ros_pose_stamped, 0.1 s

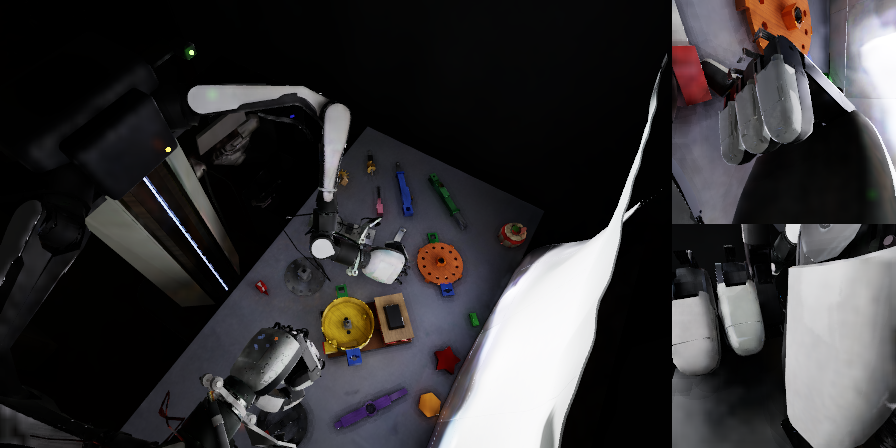R 463 -118 291, 36 28 -89, 17 -96 -23, 42, tips 9 103 79, 8 36 85, 20 74 15, 38 74 5, 55 71 -2. L 434 277 10, -4 46 -89, 99 11 1, 16, tips 24 -91 73, 22 -47 75, 18 -72 14, 37 -71 3, 52 -70 -7. Camera 555 -161 951, -28 41 -87, 83 56 0
right_pose: {position: {x: 0.4632, y: -0.1176, z: 0.2905}, orientation: {x: -0.970, y: -0.063, z: -0.195, w: 0.130}}
right_gripper: {position: 0.0420}
right_thumb: {thumb_x: 0.0087, thumb_y: 0.1033, thumb_z: 0.0786}
right_index: {index_x: 0.0083, index_y: 0.0363, index_z: 0.0846}
right_middle: {middle_x: 0.0196, middle_y: 0.0745, middle_z: 0.0145}
right_ring: {ring_x: 0.0378, ring_y: 0.0735, ring_z: 0.0053}
right_little: {little_x: 0.0553, little_y: 0.0706, little_z: -0.0023}
left_pose: {position: {x: 0.4341, y: 0.2771, z: 0.0101}, orientation: {x: -0.648, y: -0.724, z: -0.163, w: 0.175}}
left_gripper: {position: 0.0163}
left_thumb: {thumb_x: 0.0238, thumb_y: -0.0906, thumb_z: 0.0730}
left_index: {index_x: 0.0223, index_y: -0.0472, index_z: 0.0747}
left_middle: {middle_x: 0.0184, middle_y: -0.0725, middle_z: 0.0139}
left_ring: {ring_x: 0.0367, ring_y: -0.0715, ring_z: 0.0025}
left_little: {little_x: 0.0517, little_y: -0.0702, little_z: -0.0065}

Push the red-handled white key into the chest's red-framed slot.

right_pose: {position: {x: 0.4632, y: -0.1176, z: 0.2905}, orientation: {x: -0.970, y: -0.063, z: -0.196, w: 0.130}}
right_gripper: {position: 0.0489}
right_thumb: {thumb_x: 0.0087, thumb_y: 0.1028, thumb_z: 0.0785}
right_index: {index_x: 0.0084, index_y: 0.0366, index_z: 0.0845}
left_pose: {position: {x: 0.4328, y: 0.2761, z: 0.0276}, orientation: {x: -0.648, y: -0.724, z: -0.159, w: 0.174}}
left_gripper: {position: 0.0000}
left_thumb: {thumb_x: 0.0238, thumb_y: -0.0907, thumb_z: 0.0730}
